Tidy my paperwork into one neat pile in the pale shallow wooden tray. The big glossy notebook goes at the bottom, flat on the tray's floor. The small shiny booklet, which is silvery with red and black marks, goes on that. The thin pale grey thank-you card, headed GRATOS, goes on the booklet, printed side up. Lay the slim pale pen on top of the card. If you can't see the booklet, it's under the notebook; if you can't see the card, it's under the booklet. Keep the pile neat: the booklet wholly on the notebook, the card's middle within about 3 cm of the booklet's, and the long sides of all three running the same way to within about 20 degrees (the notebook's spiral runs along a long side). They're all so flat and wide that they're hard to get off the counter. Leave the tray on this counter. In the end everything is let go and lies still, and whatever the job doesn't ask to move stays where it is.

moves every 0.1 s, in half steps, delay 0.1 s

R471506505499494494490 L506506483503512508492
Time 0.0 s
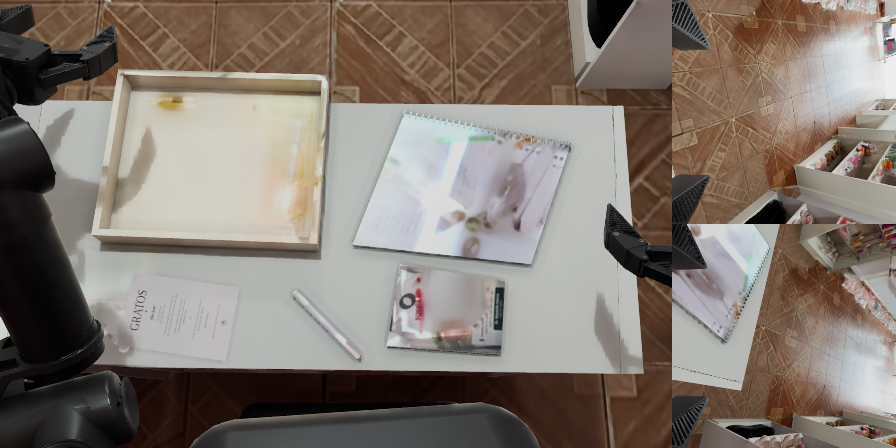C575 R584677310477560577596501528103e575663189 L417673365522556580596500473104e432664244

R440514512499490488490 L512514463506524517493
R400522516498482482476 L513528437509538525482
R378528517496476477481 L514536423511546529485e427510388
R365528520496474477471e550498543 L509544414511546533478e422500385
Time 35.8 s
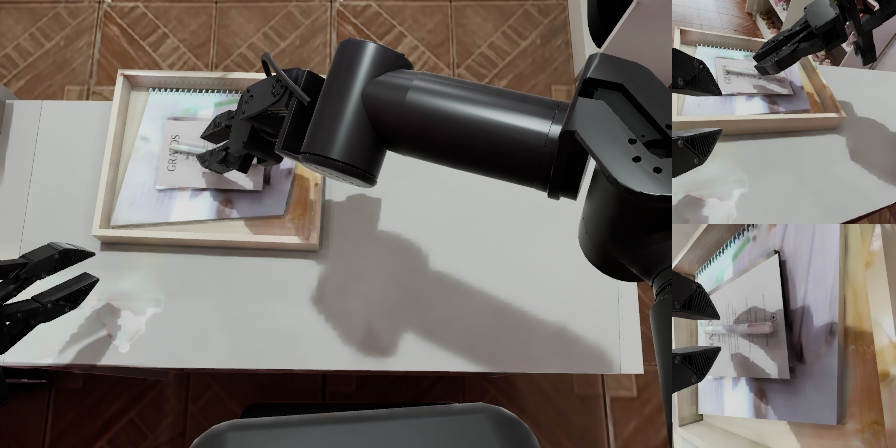C575 R452700330436576511482499402024e560617286 L421686289555565553495565425031e402644176

R570424443
R582440428
R591454417500500500505
R589454417502500502505
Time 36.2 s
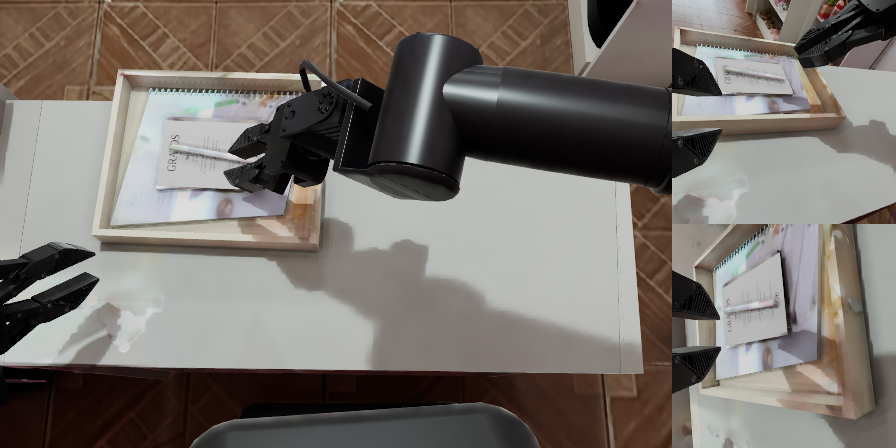C575 R465689319436576511482499402025e577611285 L421686289555565553495565425031e402644176

R569462435502498502505
R553474451
R527484477
R509494495
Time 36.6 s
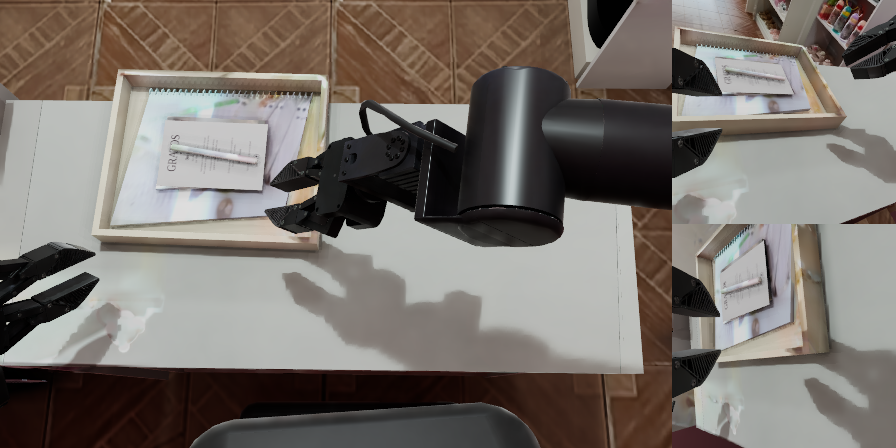C575 R478683306436576510483499402030e593609279 L421686289555565553495565425031e402644176

R500496502
R500496504
R500498502
hold
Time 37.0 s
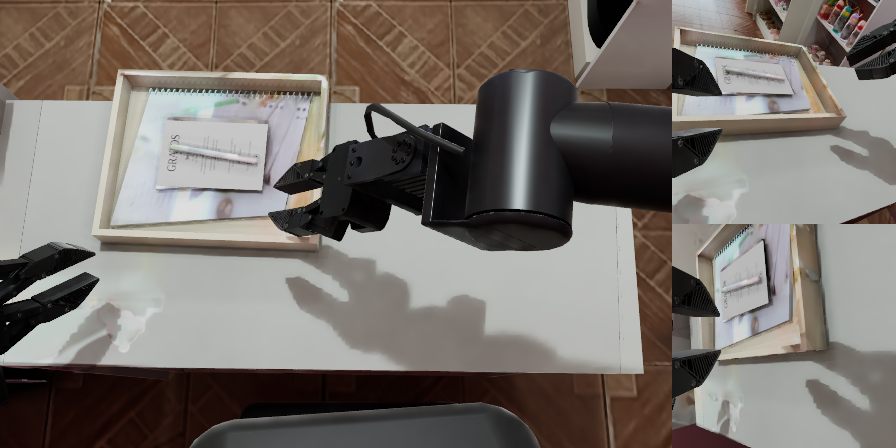C575 R479682306435576511483499402030e594608279 L421686289555565553495565425031e402644176

hold
hold
hold
hold
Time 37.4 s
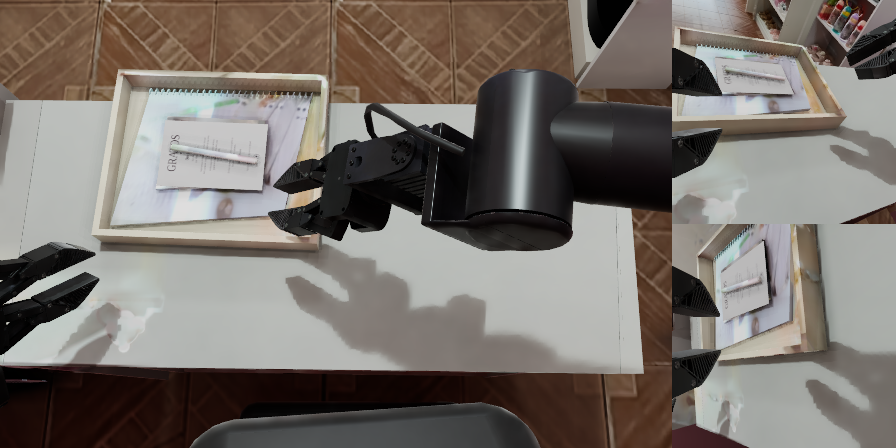C575 R479682306435576511483499402030e594608279 L421686289555565553495565425031e402644176

hold
hold
hold
hold
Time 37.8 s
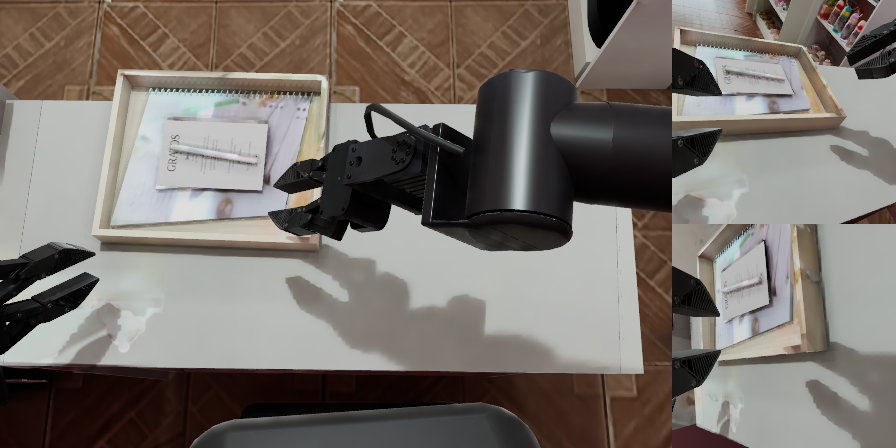C575 R479682306435576511483499402030e594608279 L421686289555565553495565425031e402644176

done
